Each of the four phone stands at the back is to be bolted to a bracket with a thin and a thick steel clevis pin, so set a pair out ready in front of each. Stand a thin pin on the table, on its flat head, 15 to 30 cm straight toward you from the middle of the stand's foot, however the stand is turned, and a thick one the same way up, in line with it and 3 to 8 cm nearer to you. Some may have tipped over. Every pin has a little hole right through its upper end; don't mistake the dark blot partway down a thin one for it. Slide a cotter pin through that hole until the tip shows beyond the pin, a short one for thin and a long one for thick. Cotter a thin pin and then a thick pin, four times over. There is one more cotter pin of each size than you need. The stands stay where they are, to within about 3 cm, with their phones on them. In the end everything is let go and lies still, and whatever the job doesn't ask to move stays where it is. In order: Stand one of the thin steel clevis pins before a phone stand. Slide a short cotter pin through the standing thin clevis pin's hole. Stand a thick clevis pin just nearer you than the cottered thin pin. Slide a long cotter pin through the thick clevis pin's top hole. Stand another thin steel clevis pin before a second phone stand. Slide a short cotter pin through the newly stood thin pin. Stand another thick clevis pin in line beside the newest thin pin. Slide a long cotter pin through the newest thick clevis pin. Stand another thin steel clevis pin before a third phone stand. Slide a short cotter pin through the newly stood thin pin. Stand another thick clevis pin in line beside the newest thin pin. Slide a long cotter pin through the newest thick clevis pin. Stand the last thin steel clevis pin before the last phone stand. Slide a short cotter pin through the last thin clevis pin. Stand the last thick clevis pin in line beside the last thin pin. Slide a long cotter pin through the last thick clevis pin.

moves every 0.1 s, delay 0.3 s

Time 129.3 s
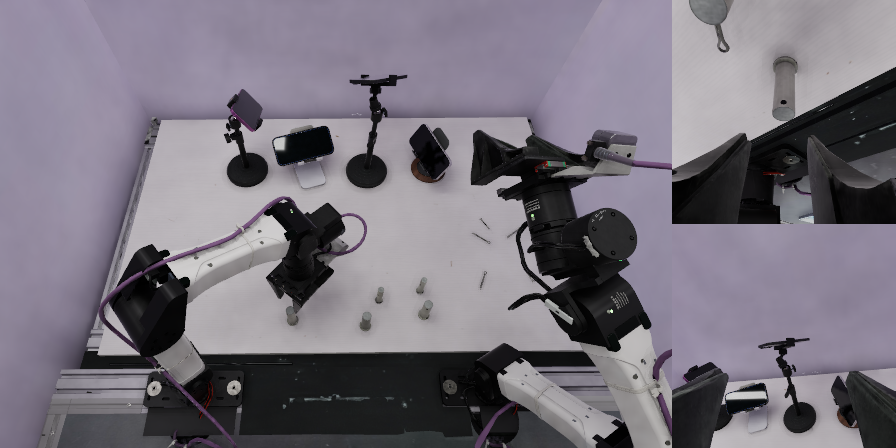C558 R562616360489472595593530520086 L478719337501600500577500436042

L497501493
L498500494
L499500497
hold
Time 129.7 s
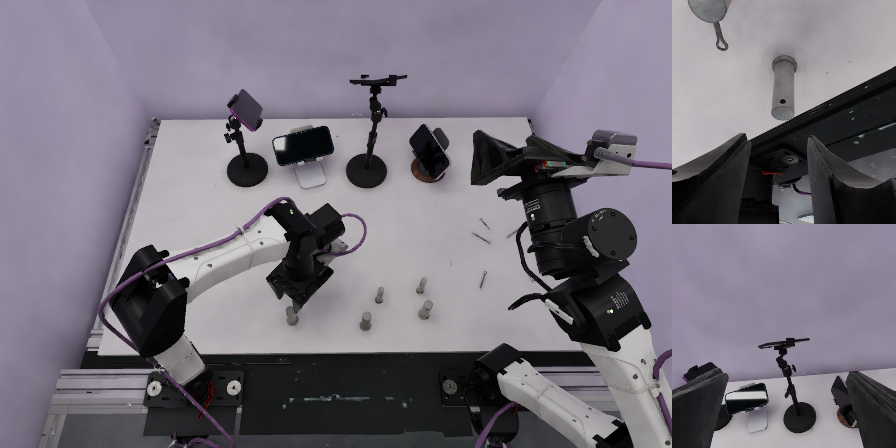C558 R562616360489472595593530520086 L478719336501600500577500436042

hold
hold
hold
hold
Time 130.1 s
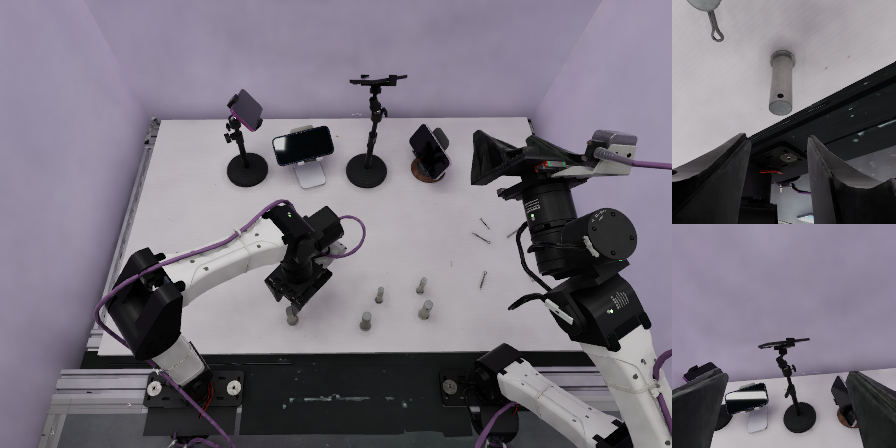C558 R562616360489472595593530520086 L477719335501600500577500436042

L501510501
L501518501
L501523501
L504522503
L506515505
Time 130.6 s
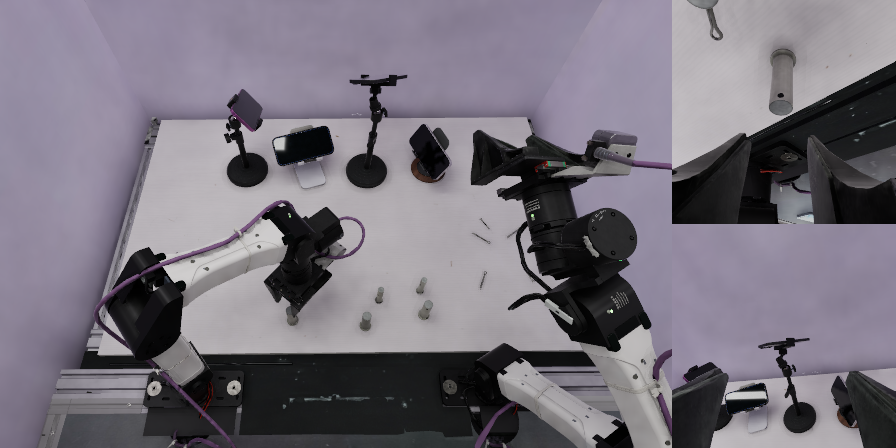C558 R562616360489472595593530520086 L477720335500600500577500436042

L506514504
L505514504
L503515502
L503516502
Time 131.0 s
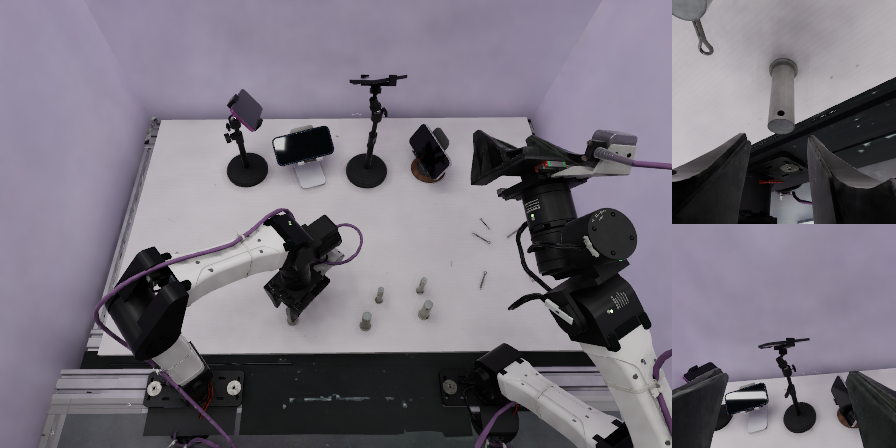C558 R562616360489472595593530520086 L476724334501600500577500436042

L503515502
L503515502
L503512502
L503509502
